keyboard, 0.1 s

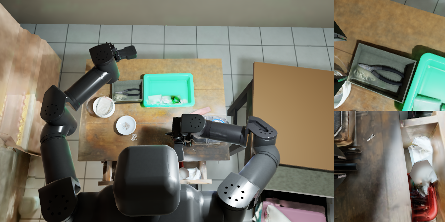R 102 1236 236, 21 98 -2, -97 21 11, 18. L -244 1092 521, 0 100 0, 35 0 -94, 50. Camera 1259, 1 95 30, 100 -1 0

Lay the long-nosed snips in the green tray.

R> f1 x3
